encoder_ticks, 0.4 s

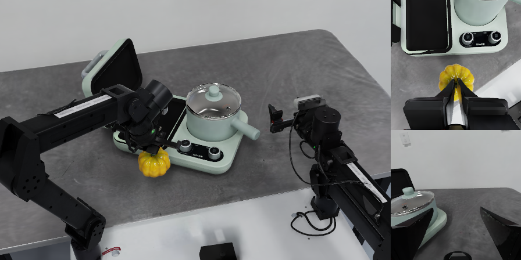R joints 5 0 0 -1 -5 3, 246 -271 169, 98 16 -7, 15 -99 -7, 88. L joints -55 67 55 -54 -8 -16, 174 109 152, 34 -22 -91, -58 -82 -2, 3. Camera -630 192 963, 71 -17 -68, -23 -97 0
2106,2048,2054,2033,1987,2087,88,1428,2810,2672,1429,1959,1862,3

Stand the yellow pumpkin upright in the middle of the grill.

2106,2048,2054,2033,1987,2087,88,1460,2837,2695,1439,1980,1895,0
